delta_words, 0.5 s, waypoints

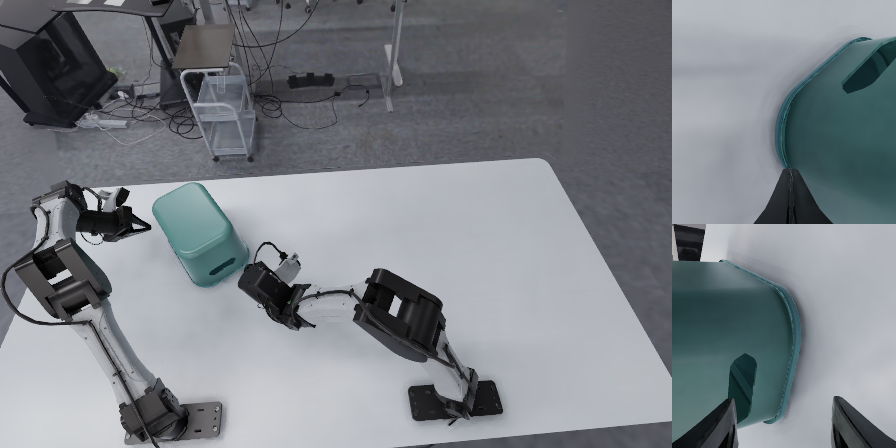R -217 812 394, -51 54 67, 48 82 -30, 49. L -547 817 545, 50 77 40, 82 -57 8, 0. Camera 889, -1 83 56, 100 1 0

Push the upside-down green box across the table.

R left 36 down 9 near 11 tipnear 2 cw 1 tipleft 7 close 1 L left 9 down 15 away 13 tipaway 2 ccw 1 tipright 4
